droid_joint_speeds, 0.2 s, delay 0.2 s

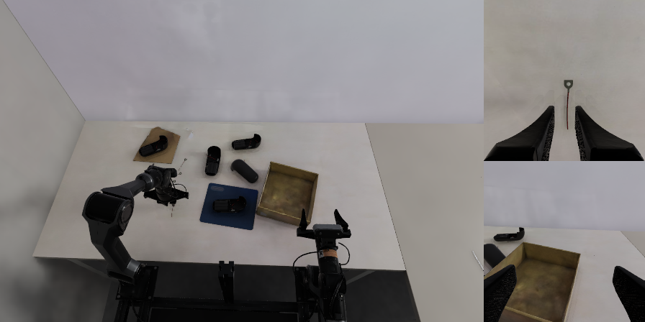R joints -2 0 -2 0 16 -2, 184 -304 207, 98 -1 -17, -1 -100 4, 100. L joints -13 98 -51 0 43 -14, 280 235 43, 1 0 -100, 1 -100 0, 20. Camera -166 -36 1053, 54 -1 -84, 2 -100 2

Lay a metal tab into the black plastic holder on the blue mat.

[0.00, 0.00, 0.00, 0.00, 0.00, 0.00, 0.00, 0.01, 0.01, -0.01, 0.00, 0.00, 0.01, 0.80]
